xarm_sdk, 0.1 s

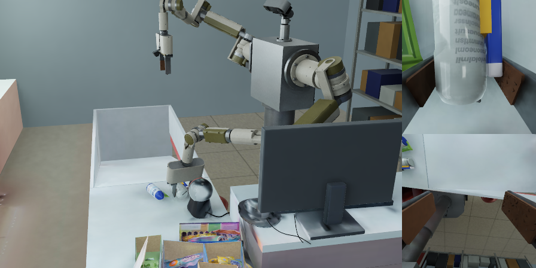R 427 -370 451, -1 1 -100, 0 -100 -1, 84. L 490 75 23, 1 -37 -93, -100 -2 0, 61. Camera 984 1680 894, -32 -88 -34, -94 34 0
right.set_servo_cartesian([426.5, -369.8, 451.3, -179.5, 0.3, 0.2])
right.set_gripper_position(850)
left.set_servo_cartesian([489.9, 75.3, 23.1, -179.9, -21.8, -88.8])
left.set_gripper_position(619)

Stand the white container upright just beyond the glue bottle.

right.set_servo_cartesian([426.5, -369.8, 451.3, -179.6, 0.4, 0.2])
left.set_servo_cartesian([489.8, 75.3, 23.1, -179.9, -21.9, -88.9])
left.set_gripper_position(557)
